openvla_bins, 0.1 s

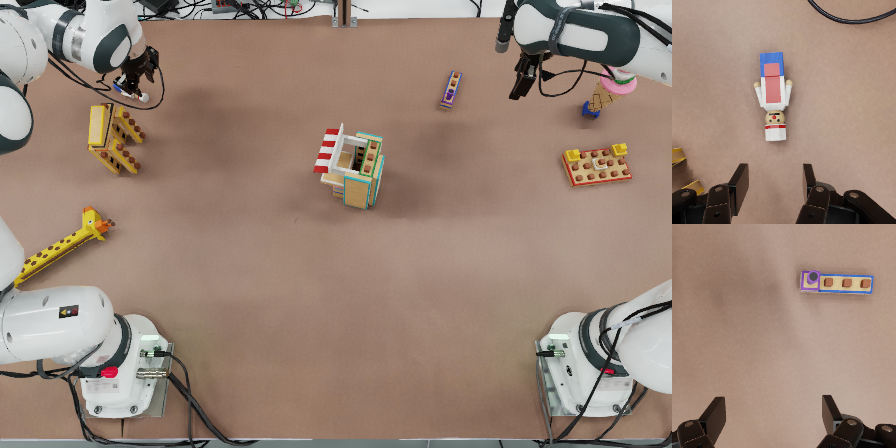R 429 -332 1012, 1 36 93, 29 -89 34, 82. L -528 -380 1171, -20 23 95, 54 -79 31, 49. Camera 1038, -1 -35 -94

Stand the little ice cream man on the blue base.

128 128 128 128 128 128 231 127 128 129 128 128 128 139
